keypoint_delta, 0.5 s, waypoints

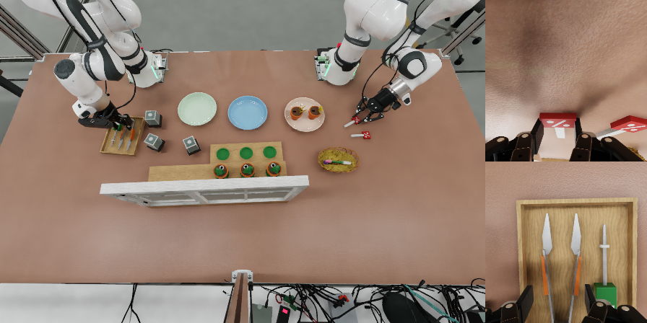R -587 870 483, -1 100 -8, -100 0 9, 62. L 559 920 548, -62 70 -36, 50 0 -87, 39. Camera 935, -2 94 33, 100 2 0

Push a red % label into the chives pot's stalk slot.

R500500500 L454385448541545546538532518
